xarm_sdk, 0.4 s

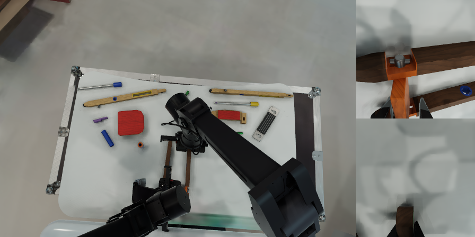R 300 -27 16, -22 1 -98, 0 -100 -1, 12. L 175 2 30, 23 -30 -92, 97 0 25, 24. Camera 226 3 759, 22 1 -98, 7 -100 0
right.set_servo_cartesian([299.7, -27.4, 15.8, -179.2, 12.6, 0.3])
right.set_gripper_position(114)
left.set_servo_cartesian([175.0, 2.4, 29.7, 165.1, 16.9, 85.4])
left.set_gripper_position(231)

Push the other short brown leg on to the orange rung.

right.set_servo_cartesian([302.5, -32.1, 14.1, -179.7, 12.0, 0.7])
right.set_gripper_position(0)
left.set_servo_cartesian([168.0, 4.2, 35.1, 177.8, 17.2, 89.4])
left.set_gripper_position(230)
